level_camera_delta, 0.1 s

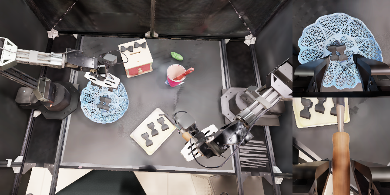R 187 761 78, -5 99 15, 78 -6 62, 29. L -188 838 340, -1 100 -1, 93 1 -35, 46. Camera 964, 0 94 33, 100 0 0

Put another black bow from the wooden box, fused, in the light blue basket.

R500500500500500500471 L544476556500535498501
